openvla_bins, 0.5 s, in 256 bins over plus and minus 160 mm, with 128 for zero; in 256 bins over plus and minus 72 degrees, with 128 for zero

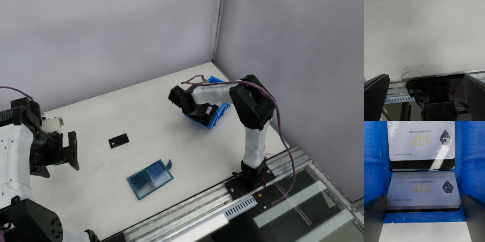R 86 -19 978, 40 2 91, 80 47 -36, 87. L -381 151 663, -4 48 87, 96 -22 16, 87. Camera 815, 0 -62 -79

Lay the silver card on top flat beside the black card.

125 114 106 134 122 132 239 128 128 128 128 128 128 255
